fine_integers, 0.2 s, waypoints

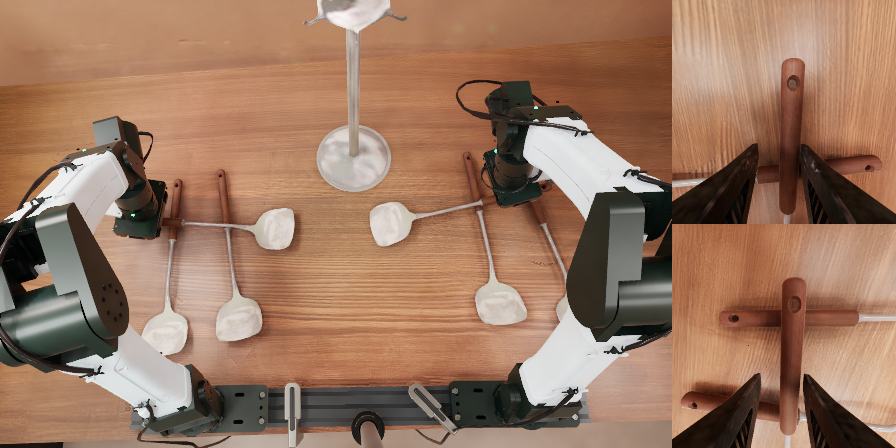R 364 -284 45, 5 -26 -96, -98 -19 0, 39. L 321 380 42, 0 25 -97, 100 -7 -1, 38. Camera 50 10 786, 33 3 -94, -2 -100 -4
36351,-28447,4475,22763,-18857,3085,3883,32090,38022,4181,-21612,-20066,-2576,3811

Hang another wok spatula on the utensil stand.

36058,-28711,4418,22423,-18865,3102,3794,32091,38024,4228,-21561,-20149,-2581,3779
